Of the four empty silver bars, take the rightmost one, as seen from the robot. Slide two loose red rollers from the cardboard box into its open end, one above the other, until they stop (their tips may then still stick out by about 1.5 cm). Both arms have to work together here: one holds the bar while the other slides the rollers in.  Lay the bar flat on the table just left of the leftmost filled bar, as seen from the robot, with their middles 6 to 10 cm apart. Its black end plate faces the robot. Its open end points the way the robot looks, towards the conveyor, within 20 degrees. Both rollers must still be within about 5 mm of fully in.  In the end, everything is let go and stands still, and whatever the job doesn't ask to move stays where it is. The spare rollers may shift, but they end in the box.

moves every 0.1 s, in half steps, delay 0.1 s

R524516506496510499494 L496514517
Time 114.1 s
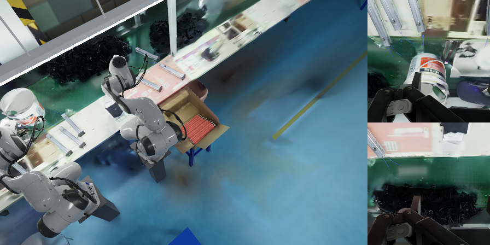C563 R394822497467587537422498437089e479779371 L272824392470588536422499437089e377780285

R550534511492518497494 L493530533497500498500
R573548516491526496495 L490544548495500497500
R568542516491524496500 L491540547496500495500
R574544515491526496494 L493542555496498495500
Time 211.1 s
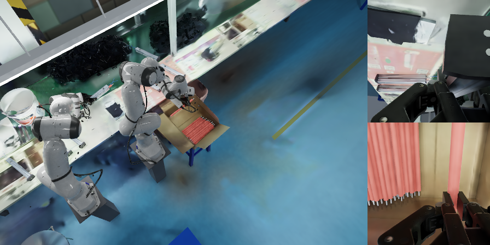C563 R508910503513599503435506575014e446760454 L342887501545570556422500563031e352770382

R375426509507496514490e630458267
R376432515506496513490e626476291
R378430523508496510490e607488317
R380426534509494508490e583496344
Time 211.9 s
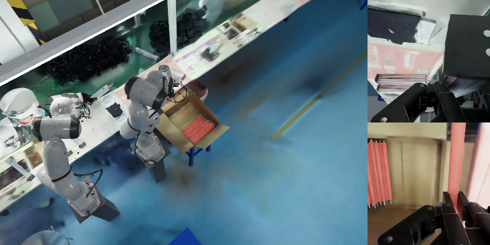C563 R479896511506600505432500574014e459754423 L342887501545570556422500563031e352770382

R444468528501492498490
R440466533499492497490
R431462541498492499490
R444466535500494500490
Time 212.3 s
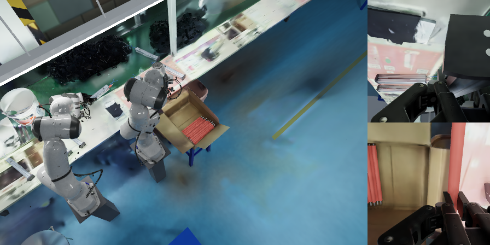C563 R469893516506600506431500572014e459754422 L342887501545570556422500563031e352770382

R443466537
R440466537500494500490
R431464543498494499490
R445468536498494499490e477496514
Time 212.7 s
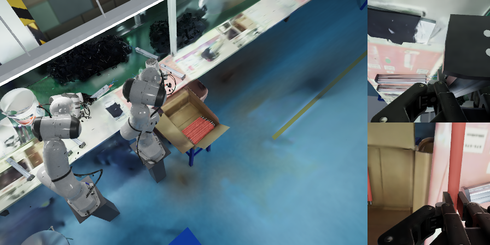C563 R459889521505600507429499571014e457754423 L342887501545570556422500563031e352770382

R444468538499494497490
R445470541498494496490
R438470543498494496490
R452476538498496496490
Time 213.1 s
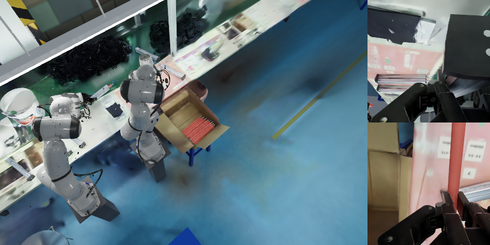C563 R447884527504600508428498569014e454753426 L342887501545570556422500563031e352770382

R448476540498494496490
R443476539496494495490
R433474545498494496490
R448478536498496496490
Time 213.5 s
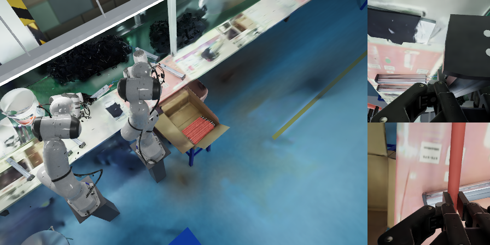C563 R438882531504600507426498568014e451753429 L342887501545570556422500563031e352770382

R444480535498496496490
R439482535498494496490
R428478537498494496490
R445482529498494496490
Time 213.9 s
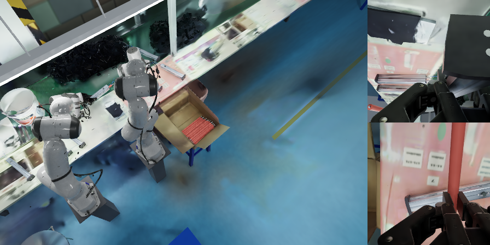C563 R428879536504600508425498566014e446753432 L342887501545570556422500563031e352770382

R442486527496496495490
R438488526495496497490
R425486527497496498490
R443488525
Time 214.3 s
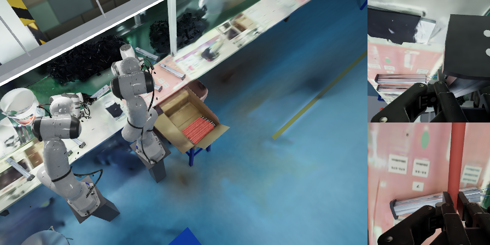C563 R417878539504600507424498565014e441753435 L342887501545570556422500563031e352770382

R438490522
R435494520495498497490
R421492518494498498490
R441494517
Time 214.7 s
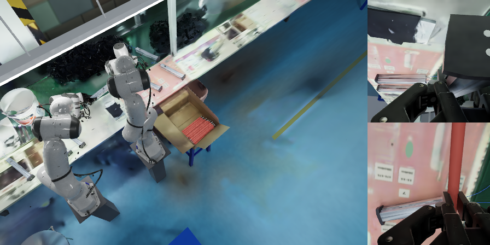C563 R404877541503600506423498564014e435754438 L342887501545570556422500563031e352770382

R437496516
R434498514496498499490
R421500511
R437498509
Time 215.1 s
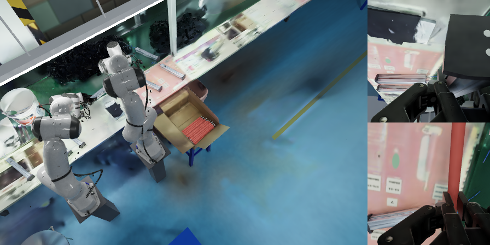C563 R394877542502600505423499564014e430755441 L342887501545570556422500563031e352770382

R432500509496496499490
R430500509496496499490
R422500509496496499490
R436500511
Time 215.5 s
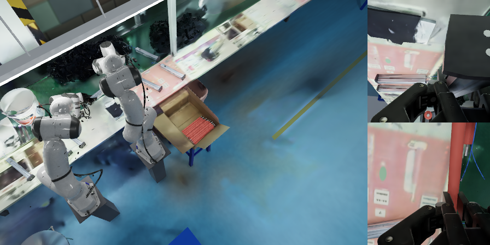C563 R383878541501600504423498563014e425757443 L342887501545570556422500563031e352770382

R441500510496498499490
R452500512
R457498510
R465498510
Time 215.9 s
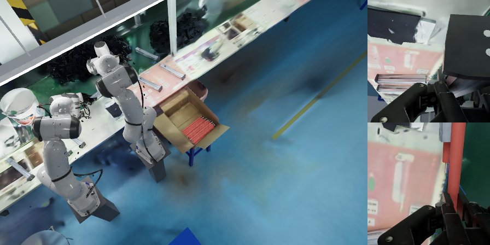C563 R373879541500600503422499563014e420759444 L342887501545570556422500563031e352770382

R470496509
R476496508
R480496509496498499490
R483496508e495508516
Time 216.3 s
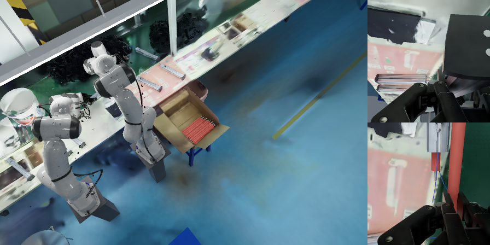C563 R367879541500600502422499563014e417760446 L342887501545570556422500563031e352770382

R485494509e497506515
R486494510
R495494511
R502494511
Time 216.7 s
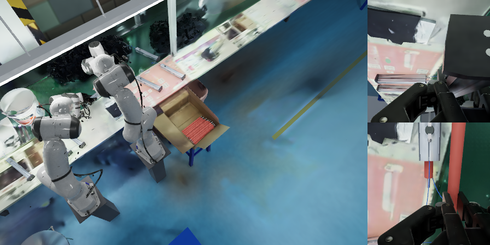C563 R364879541500600501422499563014e416761447 L342887501545570556422500563031e352770382

R508494510
R510494511
R511492509
R510494511
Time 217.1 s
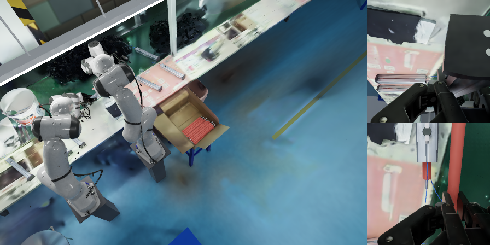C563 R363879541500600501422499563014e415761447 L342887501545570556422500563031e352770382

R507496507
R505498503
hold
hold
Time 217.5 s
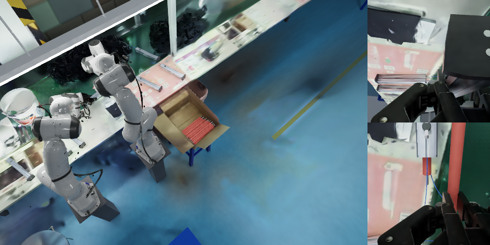C563 R364879542500600500422500563014e416761448 L342887501545570556422500563031e352770382

hold
hold
hold
R528502511500506500490
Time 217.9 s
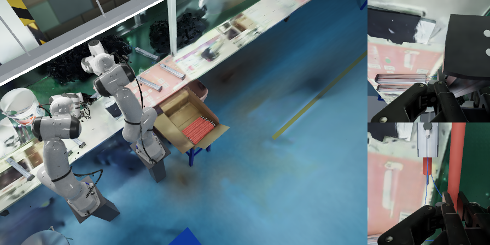C563 R364879542501600500422500562014e416761448 L342887501545570556422500563031e352770382

R558502521500512500490
R570504524498516499490
R585504527497518501490
R589506525497520501490
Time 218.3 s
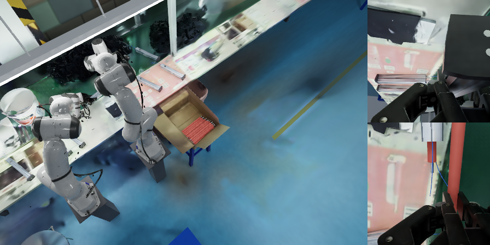C563 R371879546501600500425501566014e417761449 L342887501545570556422500563031e352770382

R578506520499518502490
R577508517498520503490
R577508517498520503490
R569508514498518503490
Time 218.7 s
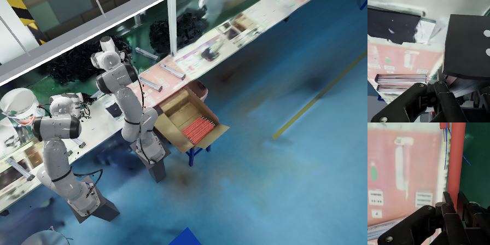C563 R384879551502600499431502573014e419761450 L342887501545570556422500563032e352770382

R561520506498520503490
R549530498498522503490
R538536493497522505490
R521538490499520504490
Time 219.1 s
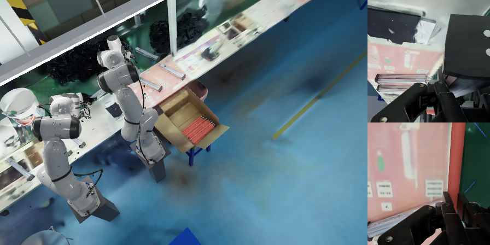C563 R394881553503600498437504578014e421761452 L342887501545570556422500563032e352770382

R509536489502518504490
R502534489504516505490
R498530489504516505490
R492524490504514505490
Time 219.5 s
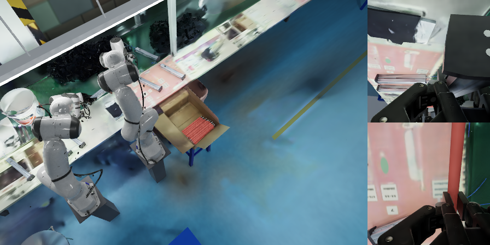C563 R397886552503600496441505581014e420762453 L342887501545570556422500563032e352770382

R485520490504512505490
R480516490506510506490
R479516489506508506490
R480512490507508504490
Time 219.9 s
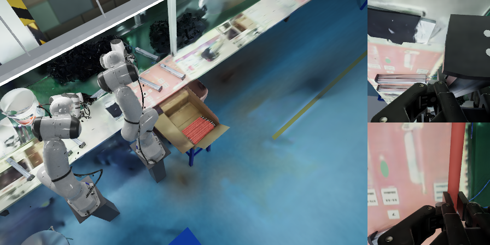C563 R397888551503600496443505582014e419763454 L342887501545570556422500563032e352770382

R484510492505508503490
R485506493505508503490
R489506495505508503490
R491504496505508503490
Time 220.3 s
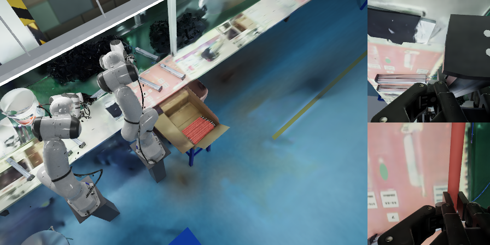C563 R396889550503600496443505582014e419763454 L342887501545570556422500563032e352770382

R491504496505508503490
R492504495504506505490
R494502494502504504490
R498498496
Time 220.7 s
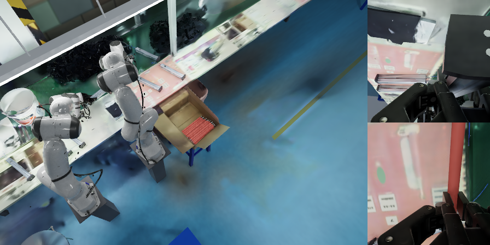C563 R395890550502600498445503584014e419763453 L342887501545570556422500563032e352770382

R501494498
R501494498
R501494498
R499496497
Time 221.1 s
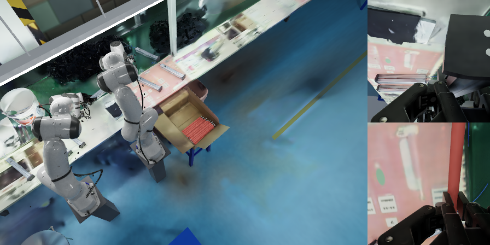C563 R395890550501600498446502584014e419762453 L342887501545570556422500563032e352770382

R499496497
hold
hold
R496504495
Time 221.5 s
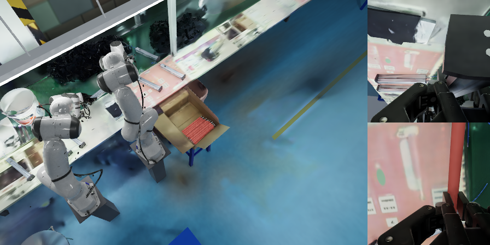C563 R395889550501600498446502584014e419762453 L342887501545570556422500563032e352770382

R492506490
R489506488
R487504487
R486502489
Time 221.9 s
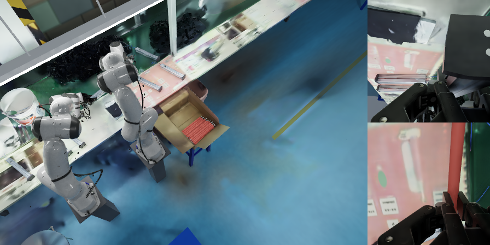C563 R394890548501600497446503584014e419762452 L342887501545570556422500563032e352770382

R488500490
R489500491
R490500489
R497500491
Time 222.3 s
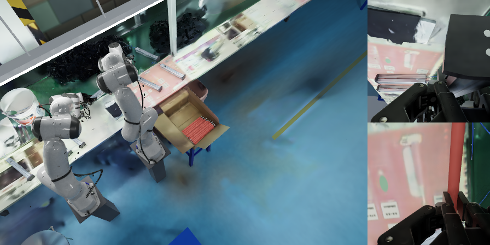C563 R392890546501600497445503584014e419762451 L342887501545570556422500563032e352770382

R502500489
R508498491
R511498490
R513498487
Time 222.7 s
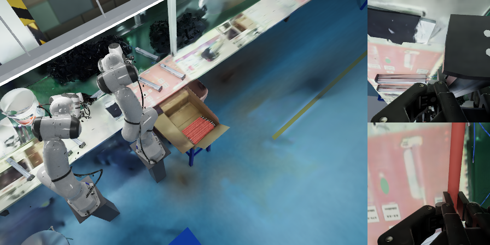C563 R392890545500600498446502584014e420761451 L342887501545570556422500563032e352770382

R514498485
R515500484
R515500481 L496500499
R507500490499492497490 L494500501
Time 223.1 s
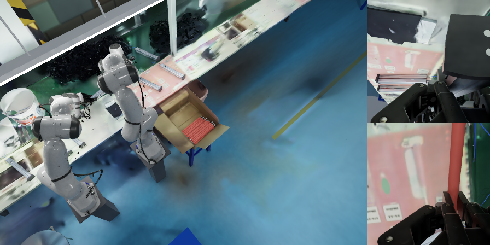C563 R393890545499600498447501585014e420761450 L343887501545570555423500563032e352770382

R497498498499484497490 L494500501
R487498506499478497490 L494500501
R481498511499474497490 L494500501
R475500517498470496490 L496500502
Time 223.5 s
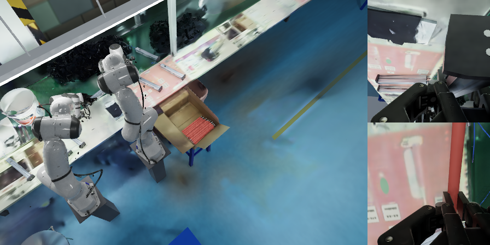C563 R392890545499600500445500584014e421760450 L342888501545570555423500563032e352770382

R472504520498470496490
R479508515496474495490 L502498504
R480512513496476495490 L505500503
R481512511493478496490 L505500503
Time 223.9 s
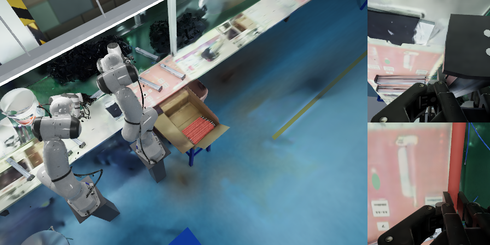C563 R389889548498600501437498578014e420761450 L341888501545570556422500563032e352770382

R479512510493478496490 L507498504
R480512509493478496490 L507498504
R480512509493480496490 L507498504
R480512509492480497490 L505498503
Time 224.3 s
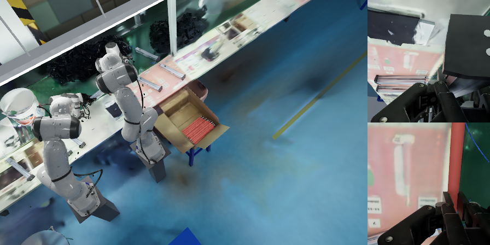C563 R386888549499600502431498573014e418762451 L342888501545570556422500563032e352770382

R484512506492484497490 L505498503
R488512507492488497490 L502498504
R495512508494492498490
R497512508494494498490
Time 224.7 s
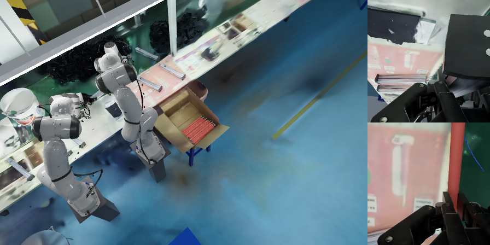C563 R384888549499600502428498569014e417762452 L342887501545570556422500563032e352770382

R499512509495494497490
R499512509495494497490
R500510507495496497490
R501508506
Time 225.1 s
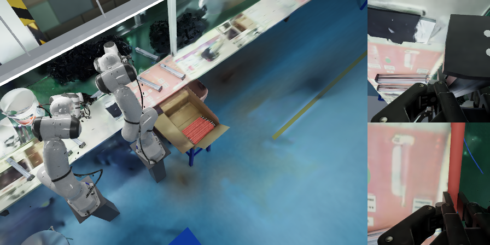C563 R383889549499600500426499568014e417763452 L342887501545570556422500563032e352770382

R503506507
R504504505
R502500504
R503498502
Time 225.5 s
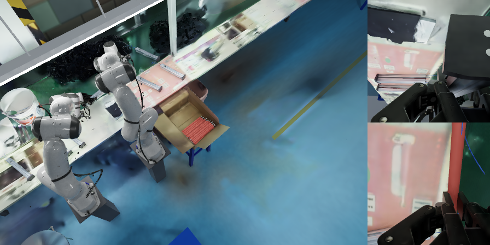C563 R383890550500600499426501567014e416764454 L342887502545570556422500563032e352770382

R502496501
R502496501
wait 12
R485496493502494501490
R472496489502488501490
R461496475502488501490
R454496461500490500490
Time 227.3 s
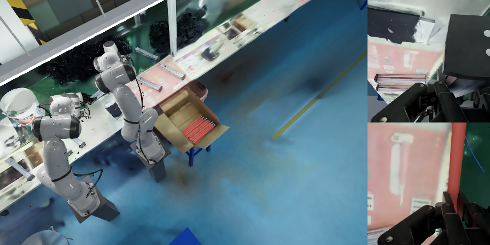C563 R382890550500600499425500566014e416764454 L342887502545570556422500563032e352771382

R453496451500494500490
R458496444 L506500499
R460496441 L506500499
R459494438 L506500499
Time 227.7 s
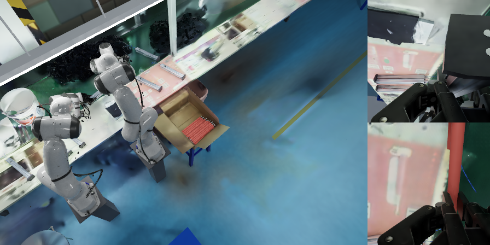C563 R376889545499600499422500563014e415763451 L341888502545570556422500563032e352771382

R459496435 L506500499
R459496435 L506500499
R458496437 L506500499
R459496438 L506500499
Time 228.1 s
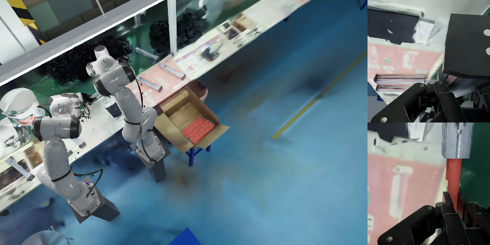C563 R369888536500600498422501563014e416761448 L342888501545570556422500563032e352771382

R470498452
R478498464
R488500478
R494502487
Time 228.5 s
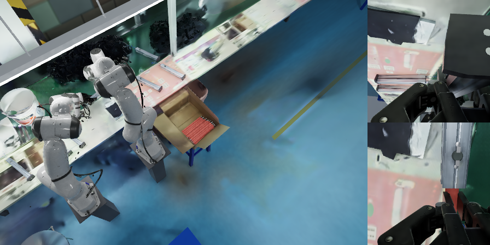C563 R365888531500600498422501563014e417760445 L342888501545570556422500563031e352771382

R497502491
R497502493
R497502493
R496502495
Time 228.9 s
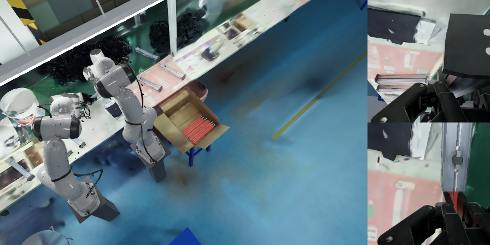C563 R365888530500600499422501563014e417760445 L342888501545570556422500563031e352771382

R498500496500500500520
R497500498500500500520
R498500499500500500520
R502502501500500500511
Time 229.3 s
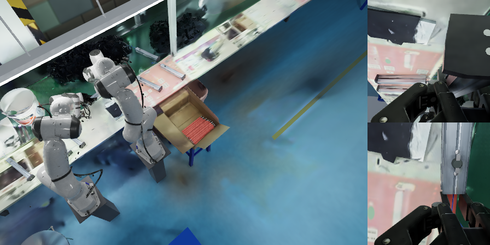C563 R364887529500600499423500563027e417759444 L342888501545570555422500563031e352771382

hold
hold
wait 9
R520510525
R537520546496500502500
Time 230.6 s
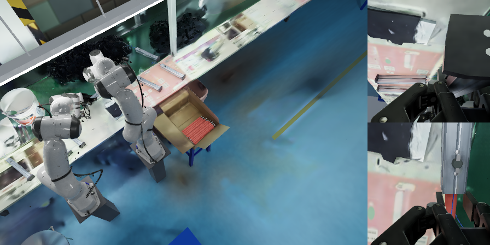C563 R364888529500600499423500564034e418759444 L342888501545570555422500563031e352771382

R538522548
R541528562
R540532571495498504500
R525528561497496505500
